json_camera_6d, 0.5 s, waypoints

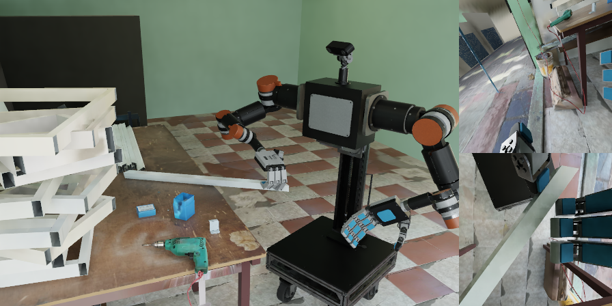R 228 156 1954, -6 88 47, 18 -45 87, 12, tips -98 -67 135, -92 -101 129, -58 -101 111, -32 -116 106. L 585 345 1555, -41 65 -64, -87 -8 48, 145, tips -104 36 147, -157 205 127, -127 222 126, -95 235 127. Base. Head -22 36. Camera 856, 0 -94 -34
{"right": {"position": [0.228, 0.156, 1.954], "rotation": [-0.981, -0.137, 0.136, 0.184, -0.451, 0.873], "gripper": 0.012, "thumb": [-0.098, -0.067, 0.135], "index": [-0.092, -0.101, 0.129], "middle": [-0.058, -0.101, 0.111], "ring": [-0.032, -0.116, 0.106]}, "left": {"position": [0.585, 0.345, 1.555], "rotation": [-0.262, -0.757, -0.598, -0.874, -0.077, 0.480], "gripper": 0.145, "thumb": [-0.104, 0.036, 0.147], "index": [-0.157, 0.205, 0.127], "middle": [-0.127, 0.222, 0.126], "ring": [-0.095, 0.235, 0.127]}, "base": [0.000, 0.000, 0.000], "head": [-0.384, 0.628]}

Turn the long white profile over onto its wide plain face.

{"right": {"position": [0.233, 0.155, 1.955], "rotation": [-0.981, -0.137, 0.134, 0.182, -0.451, 0.874], "gripper": 0.010, "thumb": [-0.099, -0.067, 0.135], "index": [-0.092, -0.101, 0.129], "middle": [-0.058, -0.101, 0.111], "ring": [-0.032, -0.116, 0.106]}, "left": {"position": [0.585, 0.345, 1.555], "rotation": [-0.262, -0.757, -0.599, -0.874, -0.077, 0.480], "gripper": 0.144, "thumb": [-0.104, 0.035, 0.147], "index": [-0.157, 0.205, 0.127], "middle": [-0.127, 0.222, 0.126], "ring": [-0.095, 0.235, 0.127]}, "base": [0.000, 0.000, 0.000], "head": [-0.382, 0.627]}
